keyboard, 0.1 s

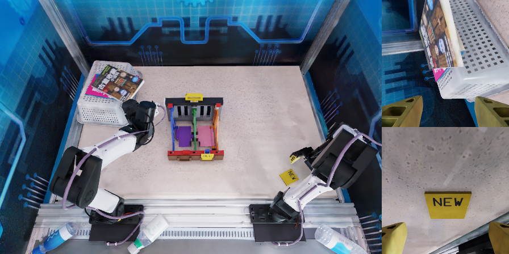R 430 920 315, -36 92 -17, 44 0 -90, 72. L -257 799 537, -48 39 79, 20 92 -33, 46. Camera 970, -1 87 49, 100 1 0

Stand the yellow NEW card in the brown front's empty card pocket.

R> a3 f7 s2 x1 L> x1
